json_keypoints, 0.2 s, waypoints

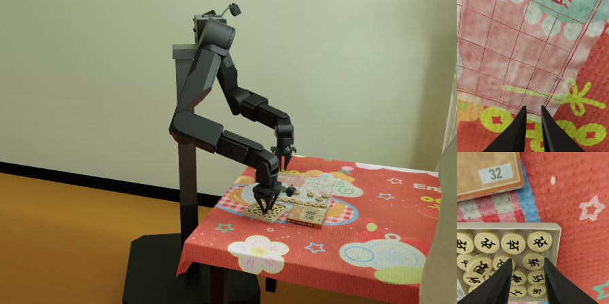R 267 -496 37, 1 -1 -100, -63 -78 0, 33. L 407 -126 35, -2 -12 -99, -100 7 1, 16. Base. Camera -37 -1969 797, 11 93 -34, 99 -11 0
{"right": {"points": [265.7, -494.6, 156.9, 284.3, -474.9, 37.0, 250.6, -516.4, 36.9]}, "left": {"points": [409.7, -111.3, 154.0, 389.4, -124.8, 35.1, 425.5, -127.5, 34.8]}, "base": [0.0, 0.0, 0.000]}

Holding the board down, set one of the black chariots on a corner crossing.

{"right": {"points": [264.6, -494.1, 155.5, 283.2, -474.4, 35.6, 249.5, -515.8, 35.5]}, "left": {"points": [409.6, -110.8, 154.5, 389.6, -125.2, 35.7, 425.4, -127.9, 35.4]}, "base": [-0.1, 0.0, 0.000]}
